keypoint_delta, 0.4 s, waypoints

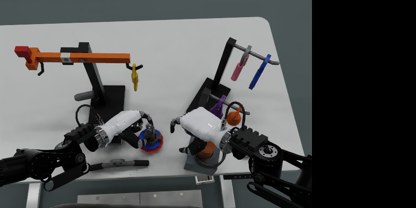R 56 752 257, -73 64 -22, -43 -18 88, 45, tips -68 107 188, -75 174 204, -73 119 151, -92 124 140, -112 128 130. L -15 819 300, 88 40 -23, 26 0 97, 23, tips 49 114 185, 52 175 195, 53 127 144, 74 131 135, 95 135 126. Camera 894, 0 90 44, 100 0 0

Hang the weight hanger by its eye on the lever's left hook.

R500500500498499504502501496t500500500i500500500 L499483498494499478506499523r500500500
